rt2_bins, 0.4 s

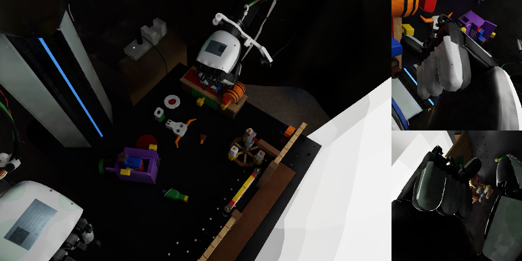R 429 -281 215, -1 42 -91, -100 -2 0, 23, tips 38 96 70, 40 48 74, 24 75 5, 40 72 -8, 55 71 -20. L 400 198 87, -21 3 -98, 1 -100 -3, 20, tips 18 -95 80, 18 -48 81, 14 -73 18, 31 -74 7, 48 -74 -3. Camera 628 -214 665, -28 38 -88, 80 59 0

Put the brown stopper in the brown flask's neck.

0 128 128 128 128 128 128 179 128 128 128 128 128 128 128 128 128 128 128 128 128 128 128 128 129 135 129 128 128 179 128 127 128 128 129 128 128 128 128 128 128 128 128 128 128
